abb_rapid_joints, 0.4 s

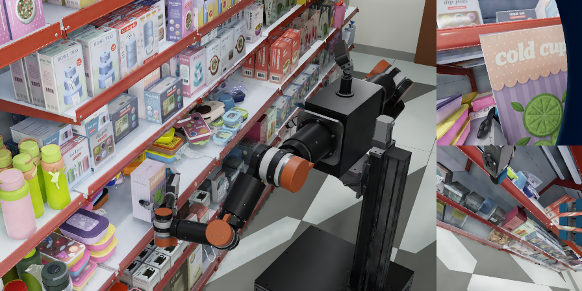R joints 115 -87 20 36 -64 -105 -14, 566 -491 -278, 69 14 -71, -15 99 5, 141, tips -102 -34 150, -164 -200 127, -135 -219 125, -105 -237 123. L joints -91 -42 -101 74 -125 -76 4, 626 562 -165, 89 45 3, 42 -85 31, 114, tips -103 40 146, -141 181 139, -109 192 140, -75 199 139. Torso joints 490. Base. Head 30 30. Camera -807 1922 1256, 52 -67 -52, -79 -61 0
T_ROB_R: MoveAbsJ [114.6,-86.6,20.5,36.1,-64.1,-105.2,-14.0], vmax, fine, tool0;
T_ROB_R: g_MoveTo 141.5;
T_ROB_R: Set_thumb [-101.6,-33.7,149.5];
T_ROB_R: Set_index [-163.6,-200.2,127.0];
T_ROB_R: Set_middle [-134.7,-218.9,124.8];
T_ROB_R: Set_ring [-105.2,-236.7,122.7];
T_ROB_L: MoveAbsJ [-90.7,-41.6,-101.1,73.7,-125.2,-76.2,4.4], vmax, fine, tool0;
T_ROB_L: g_MoveTo 113.6;
T_ROB_L: Set_thumb [-103.0,40.0,146.2];
T_ROB_L: Set_index [-141.5,181.4,139.1];
T_ROB_L: Set_middle [-108.7,192.0,139.7];
T_ROB_L: Set_ring [-74.7,199.2,138.8];
Set_torso [490.0];
Set_base [0.0,0.0,0.0];
Set_head [29.9,30.0];

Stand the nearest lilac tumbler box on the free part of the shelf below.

T_ROB_R: Set_index [-163.8,-200.4,126.8];
T_ROB_L: MoveAbsJ [-97.1,-43.2,-96.5,64.7,-123.3,-79.7,8.3], vmax, fine, tool0;
T_ROB_L: g_MoveTo 106.6;
T_ROB_L: Set_thumb [-102.9,40.5,146.1];
T_ROB_L: Set_index [-141.8,181.8,139.0];
T_ROB_L: Set_middle [-108.8,192.1,139.7];
